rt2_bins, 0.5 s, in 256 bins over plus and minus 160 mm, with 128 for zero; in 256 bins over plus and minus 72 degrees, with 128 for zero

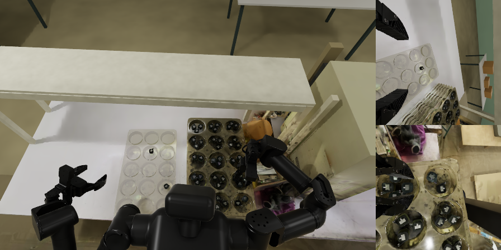R 283 -270 260, -35 4 -93, 14 99 -1, 37. L 262 445 389, 76 -31 -56, -37 -93 2, 105. Camera -86 7 1371, 54 2 -84, 5 -100 1

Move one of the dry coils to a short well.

0 128 129 127 128 128 128 165 128 128 128 128 128 128 0
